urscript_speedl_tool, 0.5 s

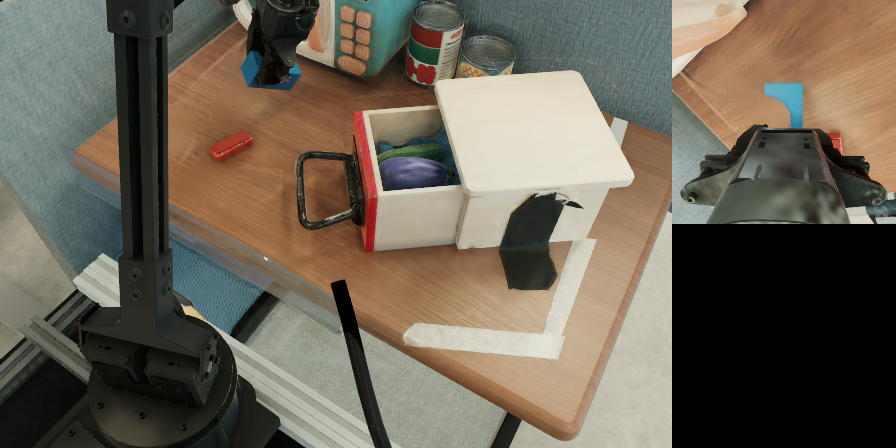R -82 438 563, -31 94 13, 37 24 -90, 28. Camera 504, 0 79 61, 100 0 0

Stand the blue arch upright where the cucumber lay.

speedl(in_tool([-0.083, -0.071, 0.033, 0.56, -0.85, 0.90]), a=5)
rq_move(255)
